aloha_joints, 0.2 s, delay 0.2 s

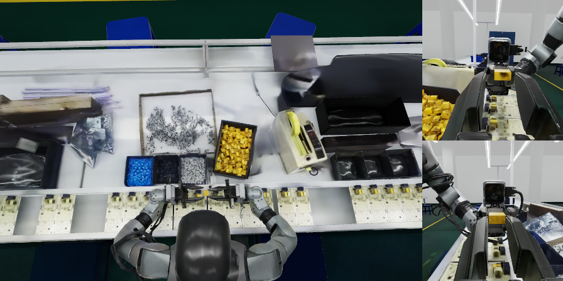R joints -32 -34 49 20 62 -43 72, 201 -5 207, -4 94 34, 100 5 -2, 16. L joints -25 48 -48 9 -66 -40 -67, 201 29 210, 4 -93 35, -100 -4 0, 28. Camera 78 3 1079, 34 -1 -94, 1 -100 1
[-0.439, 0.831, -0.842, 0.159, -1.152, -0.703, -1.175, 0.34, -0.562, -0.601, 0.861, 0.345, 1.091, -0.746, 1.264, 0.20]

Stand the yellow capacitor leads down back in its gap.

[-0.442, 0.834, -0.849, 0.153, -1.146, -0.698, -1.170, 0.35, -0.562, -0.601, 0.861, 0.344, 1.091, -0.746, 1.264, 0.00]
